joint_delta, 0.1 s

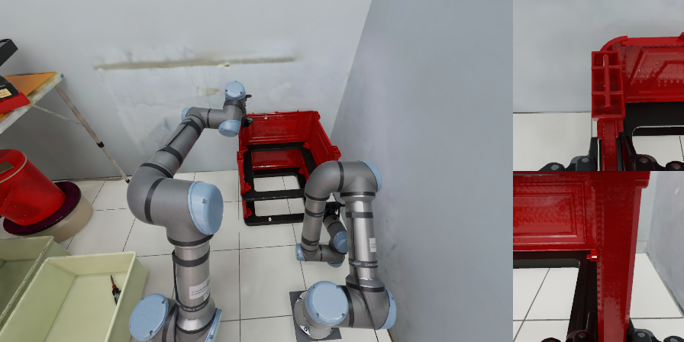R joints -96 -149 -141 90 96 -2, 502 -427 123, 94 0 -34, 0 -100 -1, 26. L joints -104 -117 -65 -59 97 -12, 757 -16 443, 49 0 -87, 0 -100 0, 25. Camera -129 -55 1062, 68 -3 -73, -6 -100 -1

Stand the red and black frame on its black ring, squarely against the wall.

R509499498502485501475 L501494509502499504475
